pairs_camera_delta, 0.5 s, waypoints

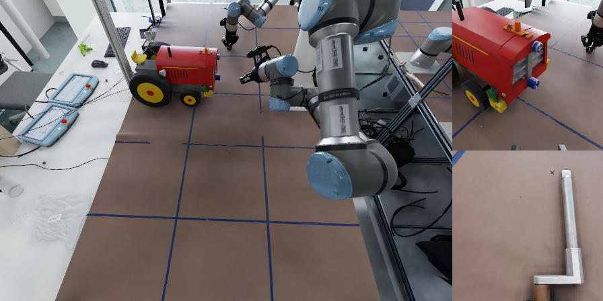R 24 -768 1717, -8 37 92, 88 -41 24, 20. L 93 -338 1076, -40 -14 91, 84 -45 30, 43. Camera 1009, 0 -56 -83

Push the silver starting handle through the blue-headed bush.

R: position x=+2 y=-18 z=-28 grip=-20 | L: position x=-3 y=+1 z=+11 rotation rx=+0.1 ry=+0.0 rz=+0.1 grip=+1
